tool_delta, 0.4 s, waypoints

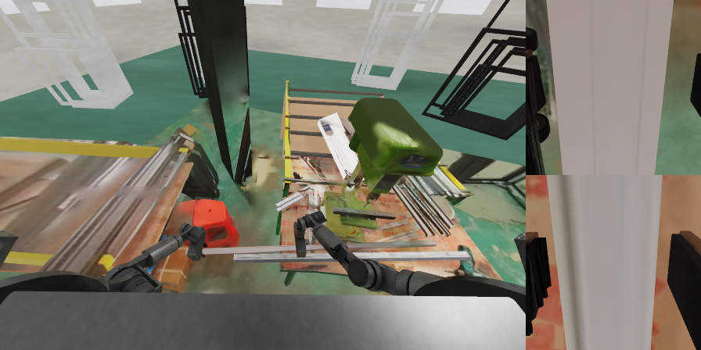R 221 1067 403, 10 99 0, 0 0 -100, 43. L -349 1133 405, 10 100 0, -1 0 100, 55. Base. Camera 1094, 1 73 68, 100 -1 0

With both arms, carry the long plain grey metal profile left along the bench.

R509499439500500500501 L493500438500500500499 B500500500
